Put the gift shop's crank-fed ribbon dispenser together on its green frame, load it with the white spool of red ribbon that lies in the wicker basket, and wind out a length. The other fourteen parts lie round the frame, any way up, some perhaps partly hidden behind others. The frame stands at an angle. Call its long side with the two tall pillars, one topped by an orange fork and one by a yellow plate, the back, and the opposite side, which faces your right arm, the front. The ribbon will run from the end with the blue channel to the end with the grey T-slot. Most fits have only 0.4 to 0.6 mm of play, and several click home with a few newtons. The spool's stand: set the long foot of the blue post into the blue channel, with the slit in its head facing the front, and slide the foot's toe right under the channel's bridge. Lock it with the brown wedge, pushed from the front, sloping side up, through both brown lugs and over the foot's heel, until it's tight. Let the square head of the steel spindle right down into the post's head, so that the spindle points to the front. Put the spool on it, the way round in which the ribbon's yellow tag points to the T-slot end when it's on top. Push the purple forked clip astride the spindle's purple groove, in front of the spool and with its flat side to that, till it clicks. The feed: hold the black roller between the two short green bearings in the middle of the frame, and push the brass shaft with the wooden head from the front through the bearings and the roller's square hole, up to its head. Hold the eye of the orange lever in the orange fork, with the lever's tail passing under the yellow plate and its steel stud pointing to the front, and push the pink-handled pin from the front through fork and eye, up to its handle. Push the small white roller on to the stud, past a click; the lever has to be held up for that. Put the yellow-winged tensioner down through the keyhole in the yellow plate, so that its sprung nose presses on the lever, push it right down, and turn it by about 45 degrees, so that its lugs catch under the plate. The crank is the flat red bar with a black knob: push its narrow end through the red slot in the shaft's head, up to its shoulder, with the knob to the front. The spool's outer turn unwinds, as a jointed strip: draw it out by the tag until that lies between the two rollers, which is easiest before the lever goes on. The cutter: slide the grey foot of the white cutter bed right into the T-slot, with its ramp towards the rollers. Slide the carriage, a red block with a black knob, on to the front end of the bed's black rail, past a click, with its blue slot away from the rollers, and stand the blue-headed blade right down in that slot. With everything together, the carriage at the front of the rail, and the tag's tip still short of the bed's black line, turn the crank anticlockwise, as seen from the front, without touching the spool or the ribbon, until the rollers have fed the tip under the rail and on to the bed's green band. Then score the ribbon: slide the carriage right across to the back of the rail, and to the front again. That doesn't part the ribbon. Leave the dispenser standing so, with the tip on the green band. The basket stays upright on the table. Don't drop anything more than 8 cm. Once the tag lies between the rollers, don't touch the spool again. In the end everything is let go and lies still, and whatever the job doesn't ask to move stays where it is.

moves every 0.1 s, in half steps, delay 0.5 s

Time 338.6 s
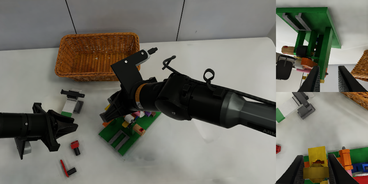C559 R487626320446574540569511571024 L457645309570566528445523581018

R482510499506496502490
R484506499504496504490
R484502499
R484504499
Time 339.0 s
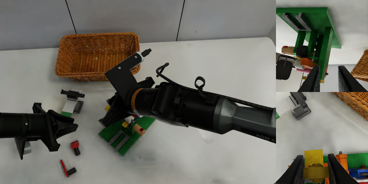C559 R486628321448573545567502575024 L457645309570566528445523581018

R484502499
R484502499
R488502499
R492502499
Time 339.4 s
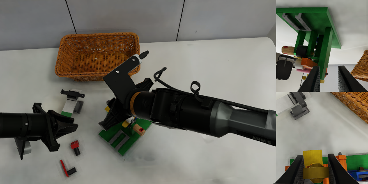C559 R485629321449572547566498575024 L457645309570566528445523580018

hold
hold
hold
hold
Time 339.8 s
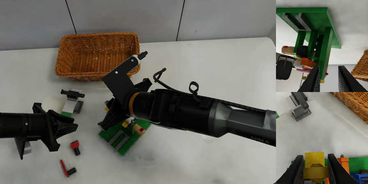C559 R484630321447571546565499576024 L457645309570566528445523580018

R500510500
R500518500
R500518500
R500516500
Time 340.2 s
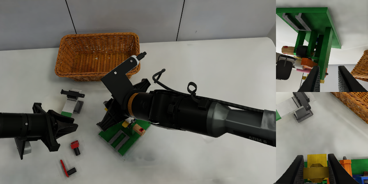C559 R483630321446571546565499576024 L457645309570566528445523580018

R500512500502502502490
R500508500
R500504500
hold
R502502500
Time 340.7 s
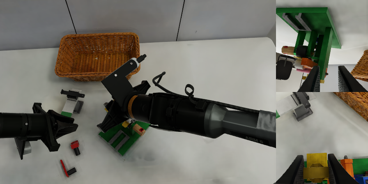C559 R483632321447571546565499576024 L457645309570566528445523580018

hold
hold
R502504500
R500508500
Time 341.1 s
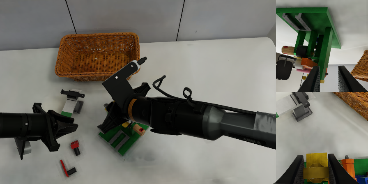C559 R483633321446570547565499576024 L457645309570566528445523580018

R500510500
R500510500
R500510500
R500510500
